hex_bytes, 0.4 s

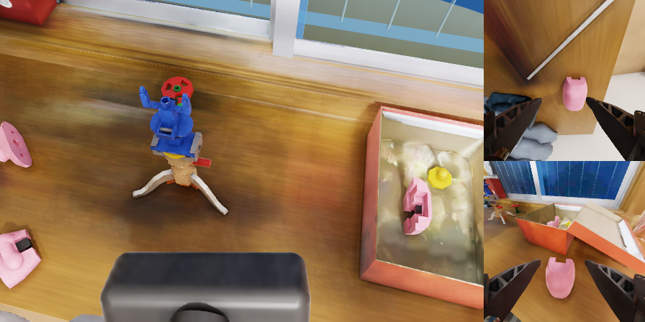R 441 737 46, -18 48 86, 98 2 20, 81. L -686 754 367, -43 89 18, -39 0 -92, 82. Camera 854, -1 87 49, 100 1 0

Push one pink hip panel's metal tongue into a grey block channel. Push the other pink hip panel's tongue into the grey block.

6F78098427817F18400007AD8768E97FB7E8821001
